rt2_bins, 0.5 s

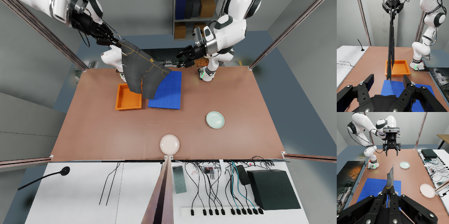R 359 -243 714, -1 75 -66, 100 2 0, 11. L 356 76 595, 2 -88 -47, -100 -2 0, 77. Camera 869 25 1051, -34 -2 -94, 0 100 -2

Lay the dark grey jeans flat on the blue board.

0 128 128 128 128 128 128 254 139 98 101 142 130 120 33
